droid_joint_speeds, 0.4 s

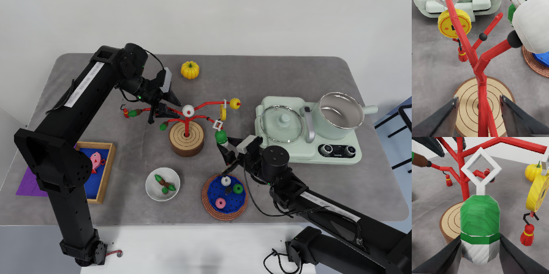R joints 31 68 23 29 -15 1, 299 -78 157, 68 67 -31, 68 -73 -9, 34. L joints -17 119 116 -75 45 75, 390 68 204, -6 -71 -70, -100 9 -1, 37. Camera 0 6 770, 46 -4 -89, -1 -100 4

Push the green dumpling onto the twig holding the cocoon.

[0.00, 0.00, 0.00, 0.00, 0.00, 0.00, 1.00, -0.01, -0.02, -0.08, 0.08, 0.00, -0.03, 0.61]
